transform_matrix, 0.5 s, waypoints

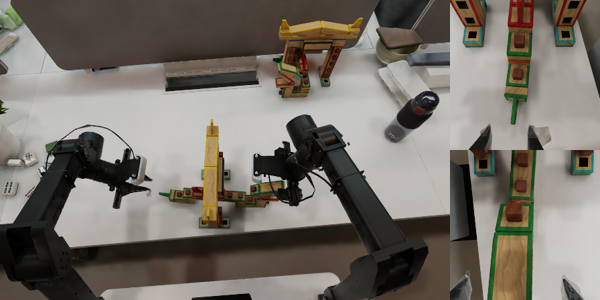R 309 -170 160, -2 36 -93, 100 -8 -5, 66. L 348 193 116, -6 -70 -71, -100 9 0, 24. Camera 39 -28 903, 46 -1 -89, -7 -100 -2
right matrix: 0.091 0.996 -0.018 0.309 0.928 -0.078 0.365 -0.170 0.362 -0.050 -0.931 0.160; gripper: 0.066
left matrix: -0.070 -0.996 -0.063 0.348 -0.705 0.094 -0.702 0.193 0.705 -0.004 -0.709 0.116; gripper: 0.024

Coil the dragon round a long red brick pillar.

right matrix: 0.070 0.998 0.006 0.304 0.729 -0.055 0.682 -0.206 0.681 -0.043 -0.731 0.145
left matrix: -0.115 -0.986 -0.121 0.356 -0.701 0.167 -0.693 0.195 0.704 0.005 -0.711 0.065
